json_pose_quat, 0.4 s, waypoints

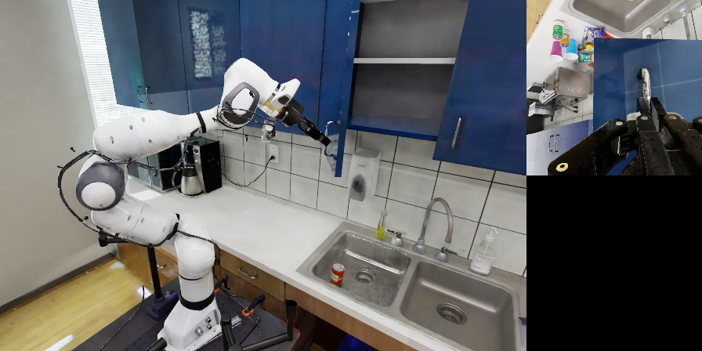R 299 -295 852, 47 -63 -61, 80 60 0, 8. Camera -500 -636 1080, 75 54 -37, 58 -81 0
{"arm": {"position": [0.299, -0.295, 0.852], "rotation": [0.393, 0.404, 0.802, -0.197], "gripper": 0.008}}

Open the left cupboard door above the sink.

{"arm": {"position": [0.253, -0.146, 0.855], "rotation": [0.395, 0.465, 0.755, -0.241], "gripper": 0.000}}
